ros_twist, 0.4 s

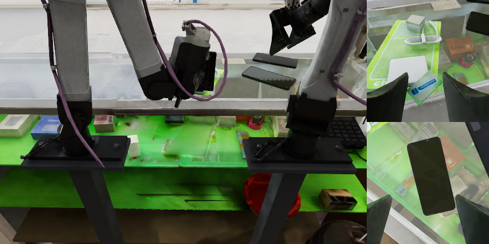R 335 -281 365, 52 46 -72, 64 -77 -2, 87. L 239 -36 316, 96 -25 -15, -25 -97 3, 47. Camera -415 -5 661, 78 3 -62, 3 -100 -1

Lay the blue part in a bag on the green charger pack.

right_twist: {linear: {x: 0.000, y: 0.000, z: 0.000}, angular: {x: 0.00, y: 0.00, z: 0.00}}
right_gripper: {position: 0.087}
left_twist: {linear: {x: 0.109, y: 0.030, z: -0.008}, angular: {x: 0.01, y: 0.03, z: -0.01}}
left_gripper: {position: 0.045}
